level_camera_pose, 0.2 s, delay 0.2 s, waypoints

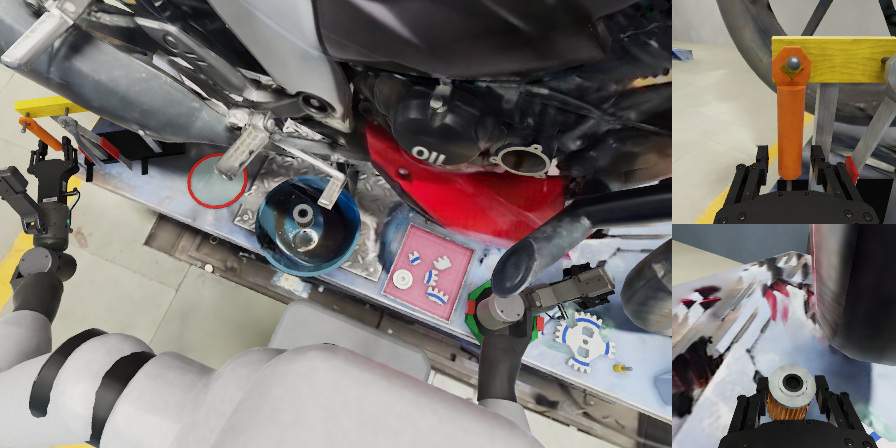R 549 845 144, 94 23 24, 26 -8 -96, 44. L -585 761 418, -15 -2 99, 99 0 15, 39. Camera 904, 0 95 30, 100 0 0
R637711286594523524526492404044 L354690354485498599599500515039

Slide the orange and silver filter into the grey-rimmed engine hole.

R634709286593520531533495406000 L354690354485499599599500515040
